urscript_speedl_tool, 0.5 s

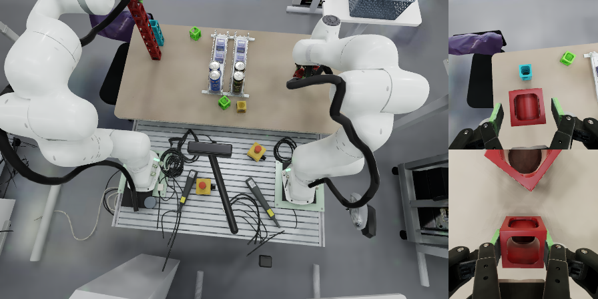R 412 1015 690, 0 100 0, 53 0 -85, 45. L -366 699 817, 4 87 49, 100 0 -8, 73. Camera 1042, 1 96 26, 100 -1 0

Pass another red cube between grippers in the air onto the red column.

speedl(in_tool([-0.069, -0.046, -0.155, 0.24, -0.21, -0.23]), a=5) # right
rq_move(240) # right
speedl(in_tool([-0.008, 0.030, -0.123, -0.03, 0.01, 0.03]), a=5) # left
rq_move(39) # left
